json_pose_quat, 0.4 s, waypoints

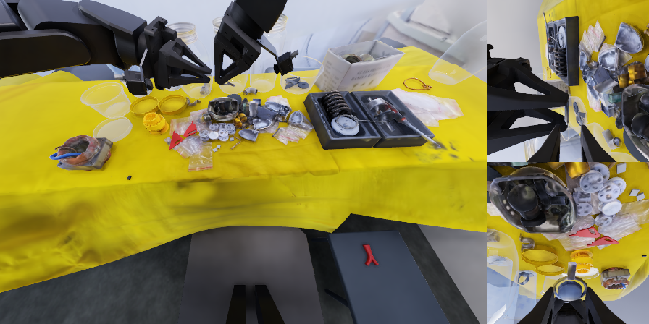R 512 72 136, 3 55 -83, -100 9 2, 24. L 517 107 135, -5 -93 -35, 2 35 -94, 16. Base. Camera 215 26 289, 50 0 -87, 0 -100 -1
{"right": {"position": [0.512, 0.072, 0.136], "rotation": [0.207, -0.645, 0.707, 0.203], "gripper": 0.024}, "left": {"position": [0.517, 0.107, 0.135], "rotation": [0.016, -0.024, -0.821, 0.570], "gripper": 0.016}, "base": [0.000, 0.000, 0.000]}

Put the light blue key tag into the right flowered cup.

{"right": {"gripper": 0.018}, "left": {"position": [0.515, 0.099, 0.131], "rotation": [0.017, -0.026, -0.822, 0.569], "gripper": 0.017}, "base": [0.000, 0.000, 0.001]}
